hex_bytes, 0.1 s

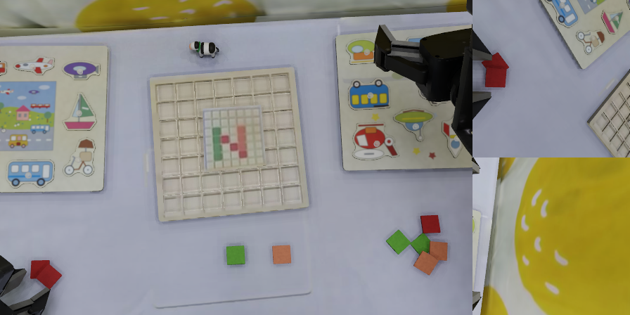R 221 621 311, -14 59 80, 98 -1 18, 107. L -279 792 5, 27 88 40, 81 2 -59, 35. Camera 837, 0 97 23, 100 0 0

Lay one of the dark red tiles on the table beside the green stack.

80080080080080080000081F80985F84279E846AC9
